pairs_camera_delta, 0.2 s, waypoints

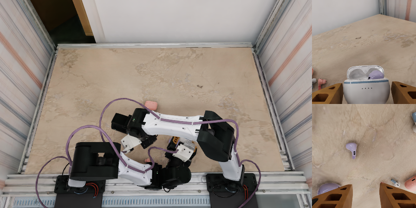R -37 134 936, 10 25 96, -55 -79 26, 26. L 114 148 887, 40 -69 60, 89 45 -8, 49. Camera 962, -1 -49 -87

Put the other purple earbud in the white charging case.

R: position x=+8 y=+18 z=+10 rotation rx=-2.2 ry=+2.8 rz=-2.3 grip=+1 | L: grip=-43
